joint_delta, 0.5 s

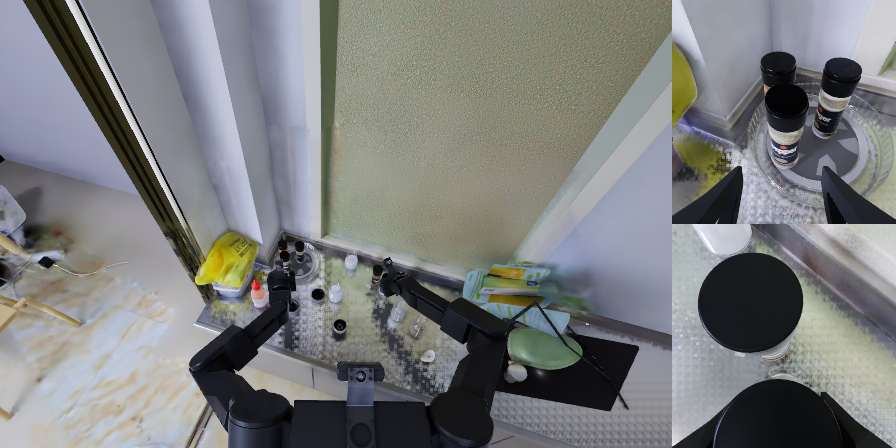R joints -58 33 84 -73 -73 -16 35, 579 -166 72, 52 25 -81, 42 -91 0, 45. L joints 38 -33 -57 85 55 46 -16, 593 243 130, 91 7 -41, 8 -100 1, 50. Camera -110 68 1275, 64 -2 -77, 0 -100 3

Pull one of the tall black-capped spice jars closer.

R504495500510498502499479 L500500500500500500500501
